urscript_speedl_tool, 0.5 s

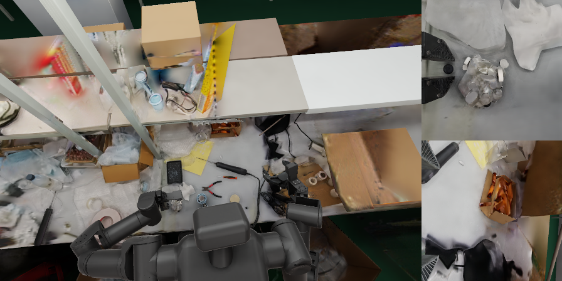R 299 1063 352, -31 57 76, 93 1 37, 108. L -277 1274 181, 5 100 1, 18 0 -98, 24. Camera 1289, -2 91 42, 100 2 0

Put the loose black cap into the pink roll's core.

speedl(in_tool([0.000, 0.000, 0.000, 0.00, 0.00, 0.00]), a=5) # right
rq_move(0) # right
speedl(in_tool([0.001, 0.000, -0.001, 0.00, 0.00, 0.00]), a=5) # left
rq_move(201) # left
